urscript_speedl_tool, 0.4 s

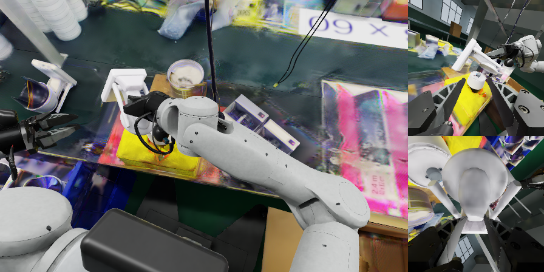R -182 528 326, -66 50 56, -75 -52 -42, 40. L -348 545 265, 88 19 43, 47 -42 -78, 54. Camera 818, 0 93 38, 100 0 0

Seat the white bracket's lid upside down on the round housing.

speedl(in_tool([0.003, -0.015, 0.014, 0.01, 0.30, -0.65]), a=5) # right
rq_move(255) # right
speedl(in_tool([-0.027, -0.015, -0.028, 0.05, -0.12, 0.68]), a=5) # left
rq_move(86) # left
